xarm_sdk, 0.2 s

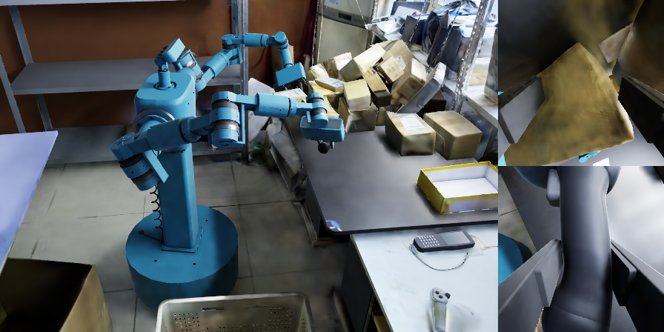R 639 -140 136, 23 49 -84, 96 -25 11, 35. L 515 466 42, 26 -77 -59, 89 -4 45, 68. Camera 501 -1558 992, -9 82 -56, 99 11 0
right.set_servo_cartesian([639.5, -139.9, 135.8, 172.6, -32.2, 79.1])
right.set_gripper_position(413)
left.set_servo_cartesian([515.4, 466.5, 42.0, 142.5, 42.2, 59.9])
left.set_gripper_position(799)

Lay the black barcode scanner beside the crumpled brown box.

right.set_servo_cartesian([618.8, -83.7, 156.1, 170.2, -32.9, 84.9])
right.set_gripper_position(0)
left.set_servo_cartesian([517.1, 460.4, 48.9, 142.8, 42.4, 59.9])
left.set_gripper_position(805)
